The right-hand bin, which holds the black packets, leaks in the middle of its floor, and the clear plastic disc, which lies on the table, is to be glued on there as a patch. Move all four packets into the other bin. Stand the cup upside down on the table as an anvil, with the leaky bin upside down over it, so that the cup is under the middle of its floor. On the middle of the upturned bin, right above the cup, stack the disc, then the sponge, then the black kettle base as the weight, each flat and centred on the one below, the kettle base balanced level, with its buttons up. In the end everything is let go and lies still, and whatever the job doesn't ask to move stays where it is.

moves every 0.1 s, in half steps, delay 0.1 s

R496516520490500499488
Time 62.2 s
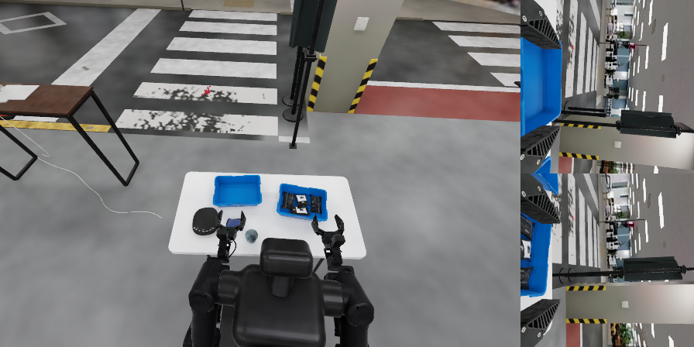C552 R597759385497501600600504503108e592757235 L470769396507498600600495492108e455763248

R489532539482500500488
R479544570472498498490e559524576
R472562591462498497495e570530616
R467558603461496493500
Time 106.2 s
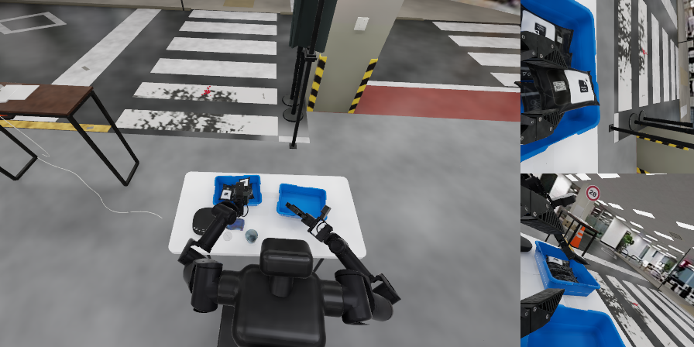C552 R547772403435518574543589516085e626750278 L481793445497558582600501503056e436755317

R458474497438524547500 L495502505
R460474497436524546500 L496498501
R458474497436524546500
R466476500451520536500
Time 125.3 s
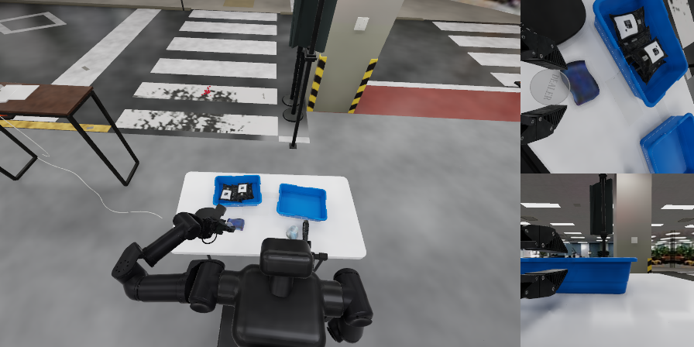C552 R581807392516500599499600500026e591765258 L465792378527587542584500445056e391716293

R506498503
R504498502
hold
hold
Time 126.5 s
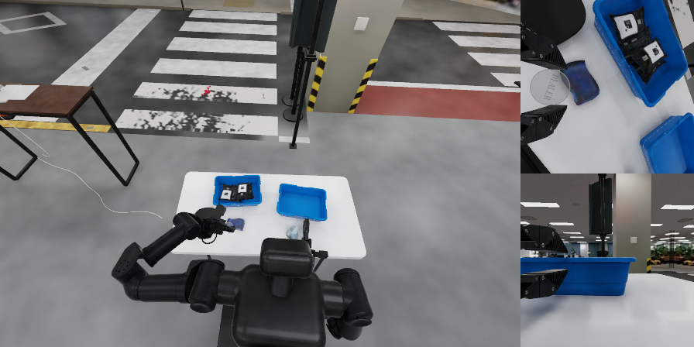C552 R583807397518501598499600499026e592765262 L465792378527587542584500445056e391716293

R500494532
R497498520
R497500512
R495502505500498500474
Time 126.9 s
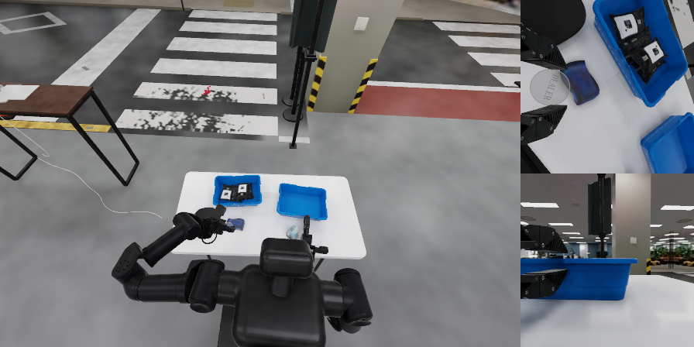C552 R584806401517500599500600500026e594765267 L465792378527587542584500445056e391716293

R496500501500498500474e509498509
R496500499500500500482e509498507
R496502499500500500493
R496502499500498500492
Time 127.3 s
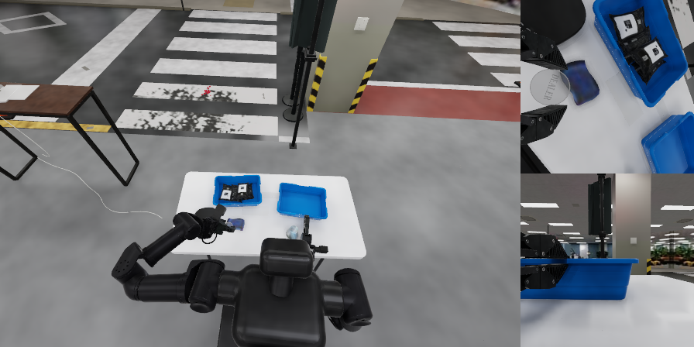C552 R584806402517500599500600500008e594765268 L465792378527587542584500445056e391716293

R496502499500498500492
R498490498
R498478498
R498438500
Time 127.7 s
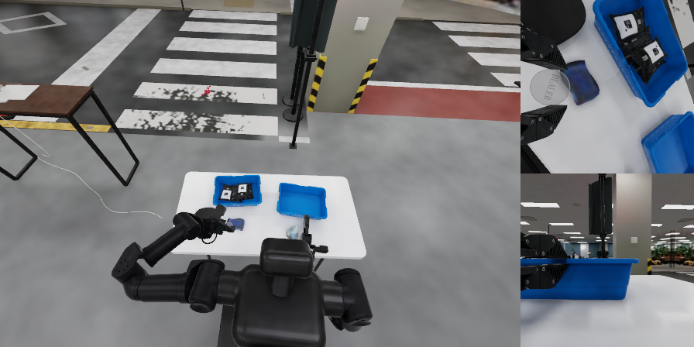C552 R584805401517501599499600499008e596765267 L465792378527587542584500445056e391716293

R498400502502500498492
R496380499502500484492
R494382497499498474492
R492390497497496457492
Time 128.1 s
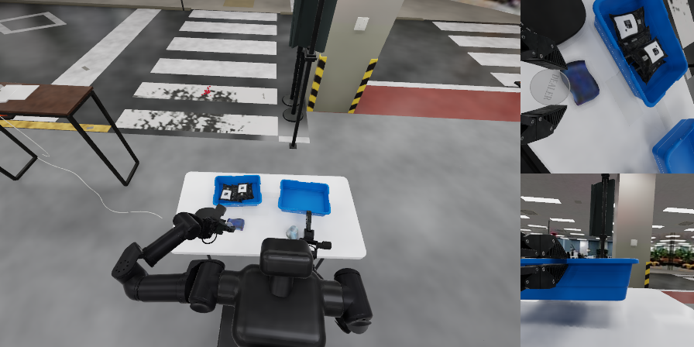C552 R584786401517502598510599496008e603763266 L465792378527587542584500445056e391716293

R492394497495496443492
R490408497494498437492
R490412497494496435492
R491426495492496434492
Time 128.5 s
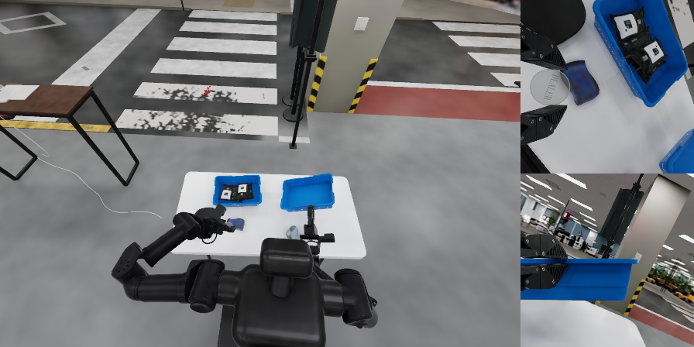C552 R583768399516502599553584489008e614758270 L465792378527587542584500445056e391716293

R495434493494496433492e554470507
R493446493492496433492e552466505
R497452490492498433492
R495456489492496433492
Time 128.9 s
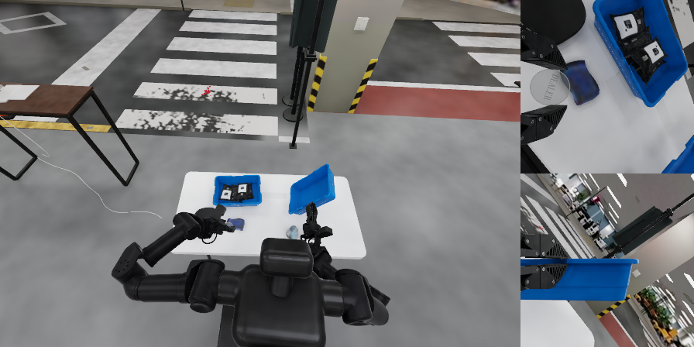C552 R582759397516502599587546485008e625751273 L465792378527587542584500445056e391716293

R491460489492494433492
R488466486492494433492
R486468484492494434492e537462513
R484474480492494434492e531466510
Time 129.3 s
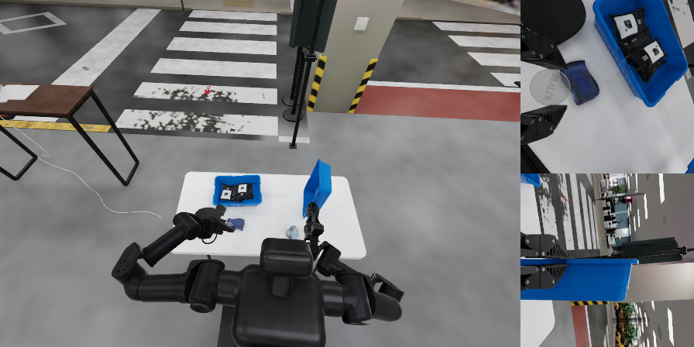C552 R580754394514503599599496487008e635742276 L465792378527587542584500445056e391716293

R487476478494494435492
R478488469492492433492
R473498458492492433492
R461516441492488434492
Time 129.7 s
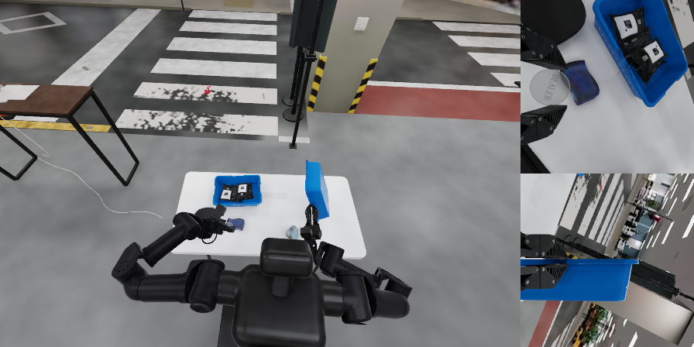C552 R577753387511503599585448492008e639737278 L465792378527587542584500445056e391716293

R455532428492486434492
R450548419490484434492
R448552417488484434492
R448556417488484438492
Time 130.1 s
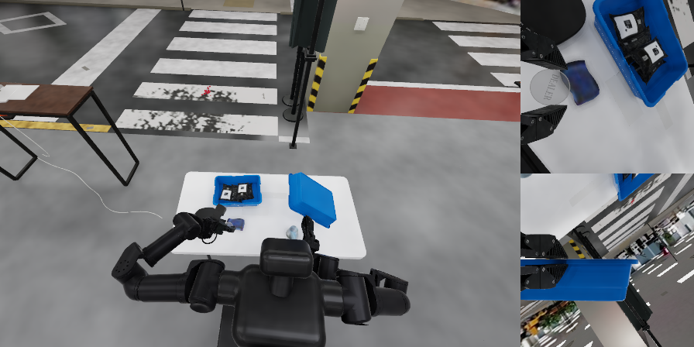C552 R569762372504506600548412503008e637739280 L465792378527587542584500445056e391716293

R448558421489484442492
R454578432492486453492e462538513
R457594440495486463492e463536503
R467614445494488471492
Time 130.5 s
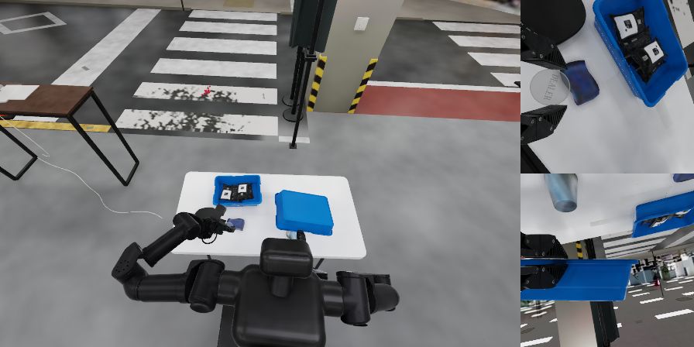C552 R560777358498511599514402512008e631745282 L465792378527587542584500445056e391716293

R472618452495488477492
R480594463498490484492
R485572472500492488492
R492534487501496494492
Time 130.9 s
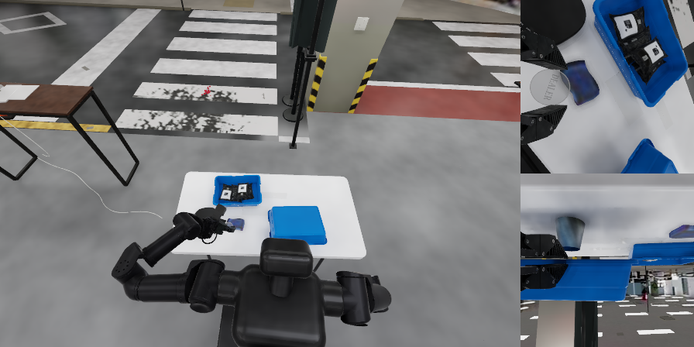C552 R556797350493514599500401514008e626750281 L465792378527587542584500445056e391716293

R497510496
hold
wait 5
R498510500
R498524500
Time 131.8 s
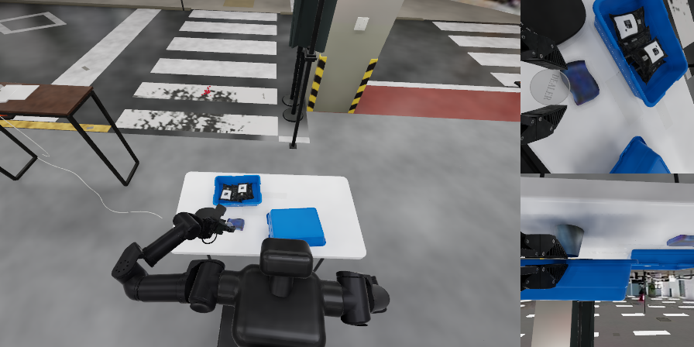C552 R555799349492514599499401514008e624751281 L465792378527587542584500445056e391716293

R500546498
R502560498
R502556496
R502548498
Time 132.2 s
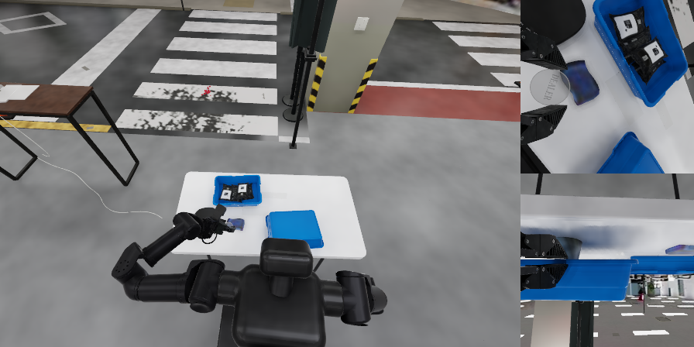C552 R555809349492514599499401514008e622753280 L465792378527587542584500445056e391716293

R502536500
R504530501
R502522500e490508487
R502516498e492508487
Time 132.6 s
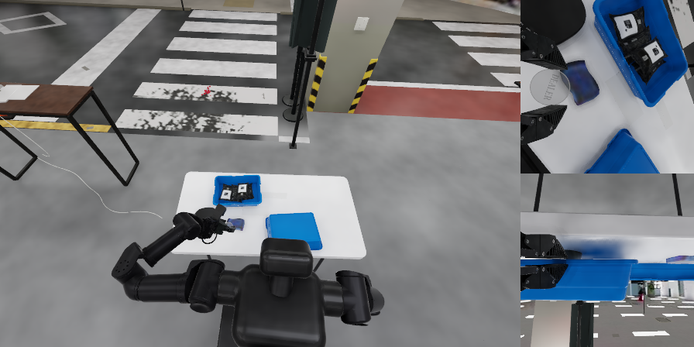C552 R555815349492514599499401514008e619755279 L465792378527587542584500445056e391716293

R502512496490504499514
R504510499482502498513
R502508498470500498511
R504508497462500497505
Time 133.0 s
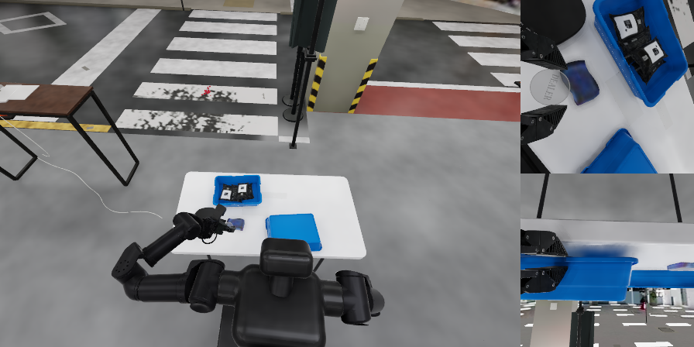C552 R555817348493527596498404527019e620754279 L465792378527587542584500445056e391716293

R500502498470500500500
R500500500478500499500
R501502490488500498500
R503500480
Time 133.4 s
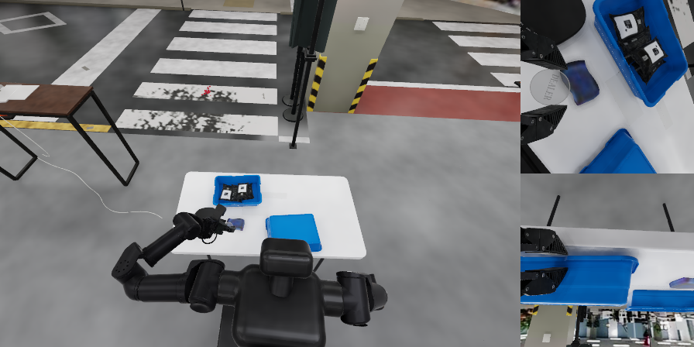C552 R555817348493542591498409541020e624751283 L465792378527587542584500445056e391717293

R505488464500496500500 L522500501500502500490
R506472456504492501500 L546500502500504500490
R505434464510484501500 L584498503500510500490
R505402476514476502500 L612494504500512498490
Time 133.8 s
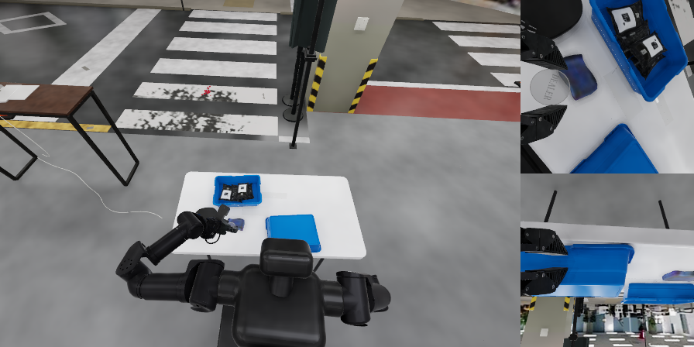C552 R555808342487536592496407536020e629747283 L473793378528587541582501443056e396724299

R515400508512482502500 L628492508500512498490
R525416529506488501500e554432519 L624492510502512500490
R538442567496500499500e544438516 L624494508502514498490
R553470591484512500500 L622496505500514498490
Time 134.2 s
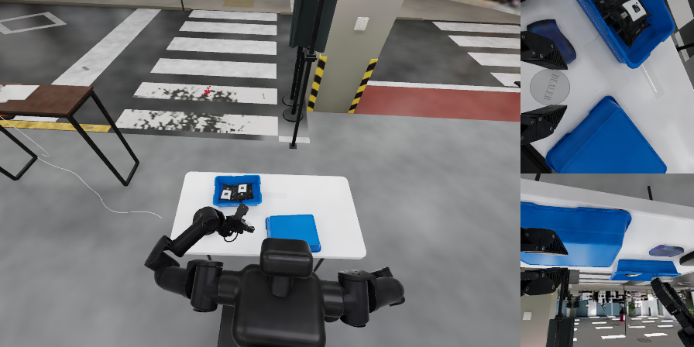C552 R559792348478533592494406532020e639735287 L499791378532587539577500436056e412740312

R556468616484518502500 L623498503498514500490e579518577
R557468624484520500500 L623496503500512500490e577504574
R557472624479516503486 L618498505502512502490
R557472620475512507486 L623500501500514500490
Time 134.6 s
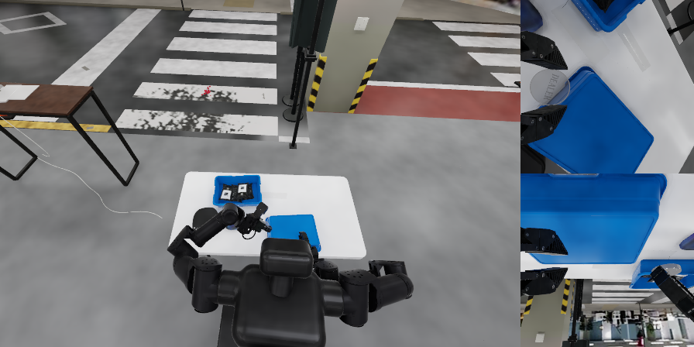C552 R569789370488548587501413549017e644723292 L524791379535587535571500429056e429745326

R566472617469504508490 L621500503500514500490
R564474615462498511500 L618500505500512502490e590484556
R576472614460494515500 L617498503500512502490e588474553
R573474610455490521500e510458503 L616498505502512502490
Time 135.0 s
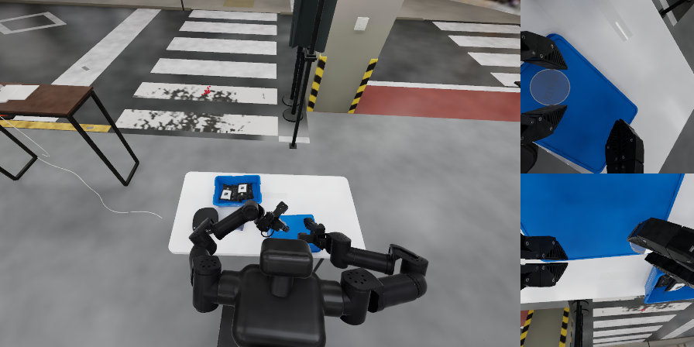C552 R579787390479571567506432574004e648711295 L550790379539587531564499423056e448745336

R581478609453490520500 L590500503500508500490
R573482606451488522500 L564500502500506500490
R556486586461492519500 L528502505e515472522
R544486570474496515500 L510500501e497472520
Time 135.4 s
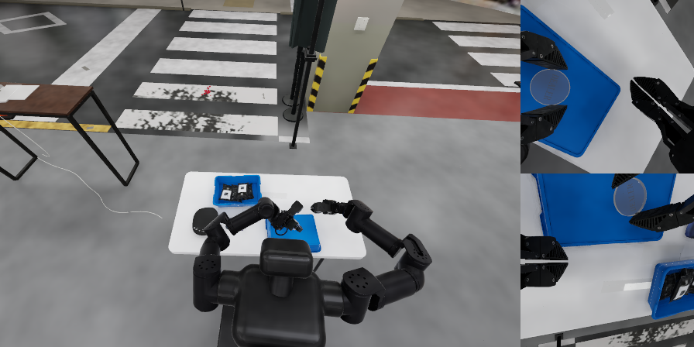C552 R592785409462585537506463593004e646708302 L565790379541586529560498420056e460741341

R520496533485496508500 L493504507
R508496515
hold
hold
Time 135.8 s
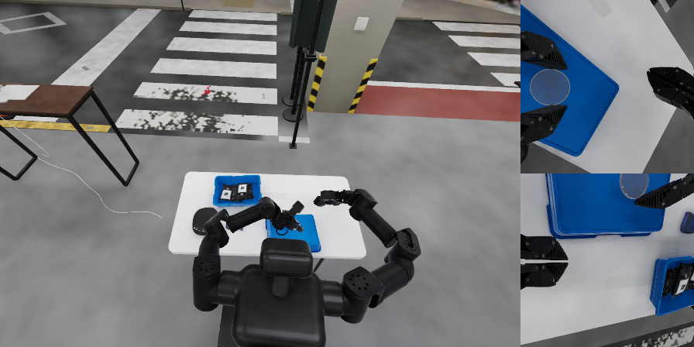C552 R594784413459586531505468595004e642709309 L564790379540587530560500420056e459739343

hold
hold
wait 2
L500510500
L500522500
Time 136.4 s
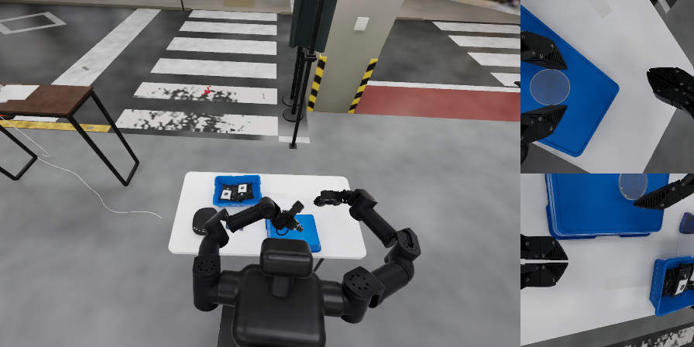C552 R594784413459586530505469595004e642709309 L564791380540586530560500420056e459739342

L498542498
L499556496
L497554494
L497546496
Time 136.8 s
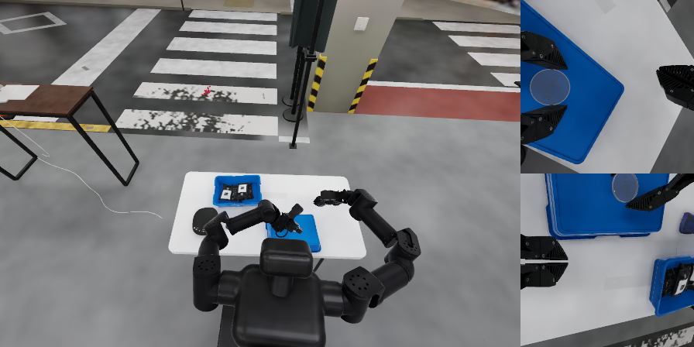C552 R594784413459586530505469595004e642709309 L564800379540586530560500420056e459741341

L498530498e498498502
L498518498e498494504
L498506500500500502518
L498502502500500502518
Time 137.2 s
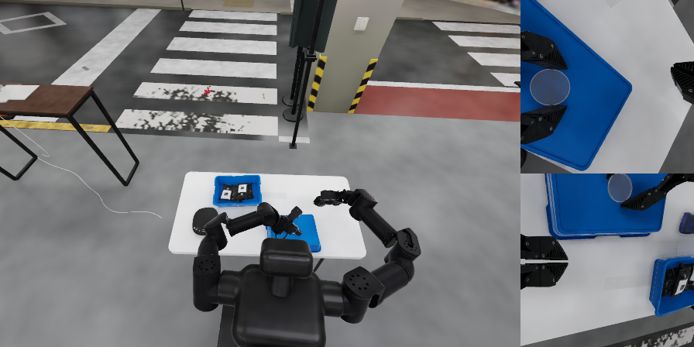C552 R594784413459586530505469595004e642709309 L564804379540587530560500420057e458741341

L500500500500500500516
L502500500500500500507
hold
hold
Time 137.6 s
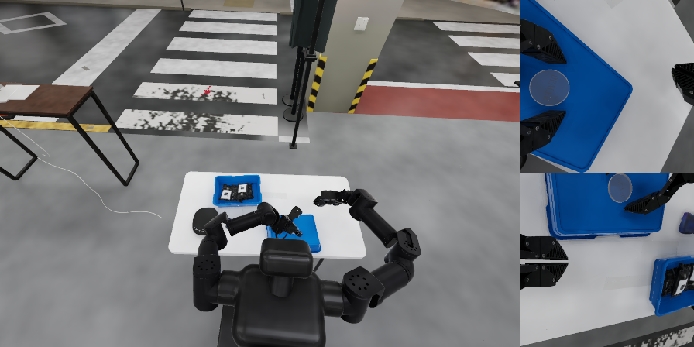C552 R594784413459586530505469595004e642709309 L564804379540587530560500420073e458741341

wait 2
L500484500
L500470500
L492446503500502498527
L479432503500504498527
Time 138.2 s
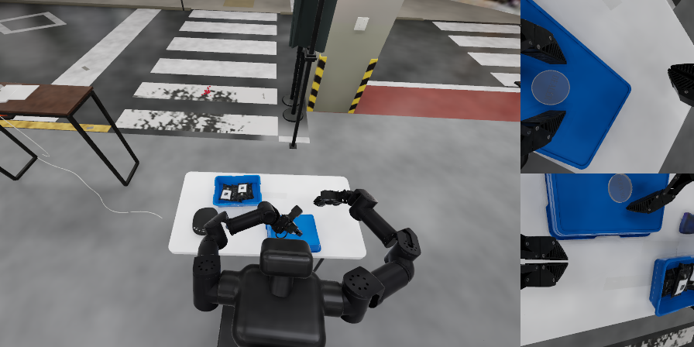C552 R594784413459586530505469595004e642709309 L563799378540587528559499420078e455739342

L435446516502510498521
L401468518502514498508
L368486524504516502500
L365490519502520500500
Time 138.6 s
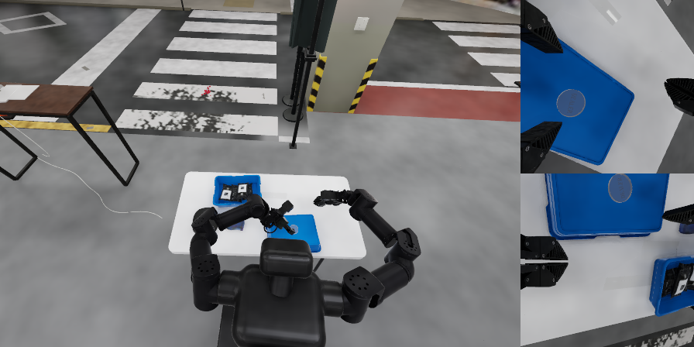C552 R594784413459586530505469595004e642709309 L544792381543587524551499414100e440733341

L358494522502520500500
L357500518502520500500
L361508517502522500500
L361516517500524502500
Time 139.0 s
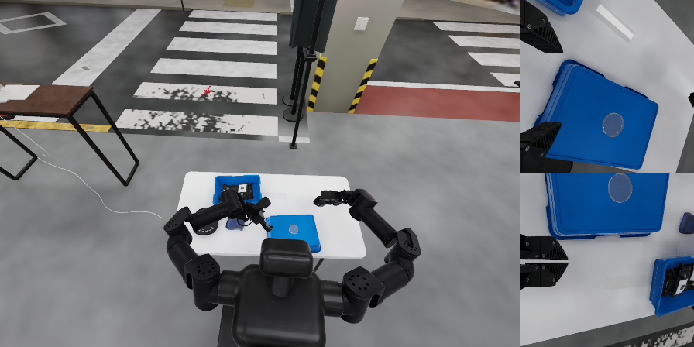C552 R594784413459586530505469595004e642709309 L515792386547586518537500407100e417723334

L363526517500524502500
L364534523500524502500
L362544525500524502500
L363546529500524502500e478506469
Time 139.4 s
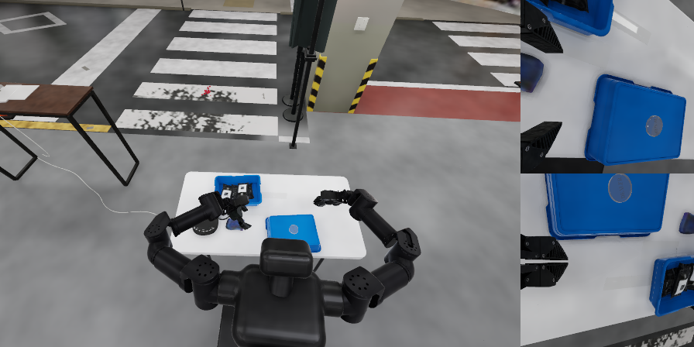C552 R594784413459586530505469595004e642709309 L488798390550586509517501401100e405716325

L390540522498516502500e492514481
L421530516498508500500
L463512509
L485506504
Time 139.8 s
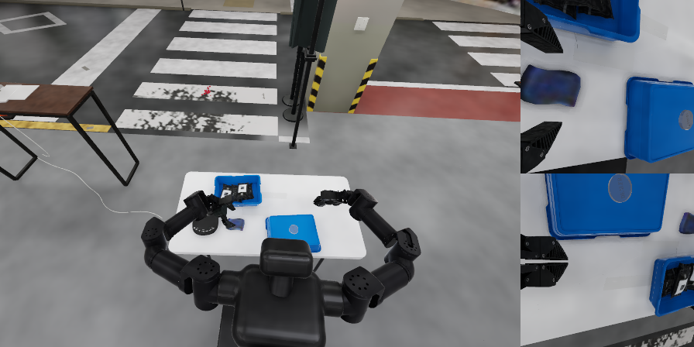C552 R594784413459586530505469595004e642709309 L471804394549587504508500400100e403717322

hold
hold
L504520499
L508538497
L511564493500502500500
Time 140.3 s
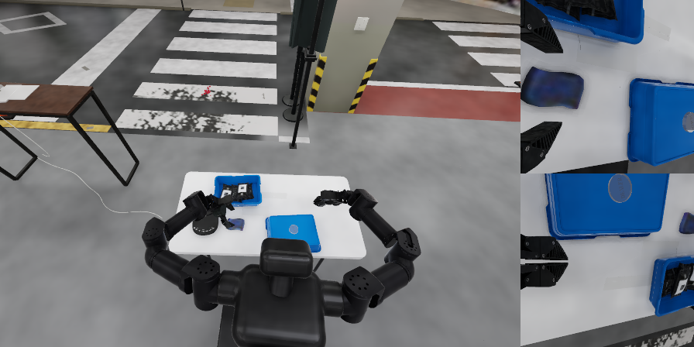C552 R594784413459586530505469595004e642709309 L472807394550587504508500400100e404719322

L511580495
L505576495
L499562496
L496538499
